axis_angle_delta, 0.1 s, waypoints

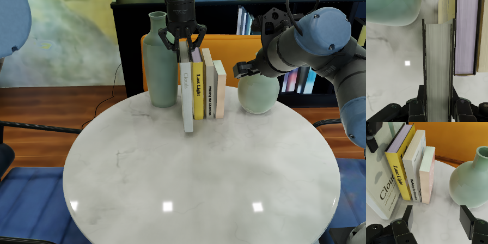R 399 -263 245, 76 16 -63, 21 -98 0, 60. L 519 -95 242, -1 -4 -100, 0 -100 4, 30. Camera -297 -59 616, 80 -3 -60, -5 -100 -3

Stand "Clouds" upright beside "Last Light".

right position: 0.0 0.0 0.0; rotation: -0.01 -0.56 -0.83 0.4; gripper: 6.0
left position: 0.0 -0.5 -1.2; rotation: 0.61 0.62 -0.49 0.4; gripper: 0.0
